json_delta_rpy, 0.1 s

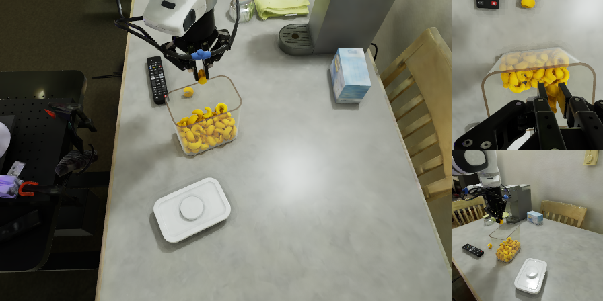R 555 45 202, 3 0 -100, 97 23 3, 18. Camera 578 -391 691, 3 45 -89, 100 -7 0

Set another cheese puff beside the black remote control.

{"arm": {"position": {"x": -3.3, "y": 13.7, "z": -3.2}, "rotation": {"roll": 0.0, "pitch": -0.2, "yaw": 0.7}}}
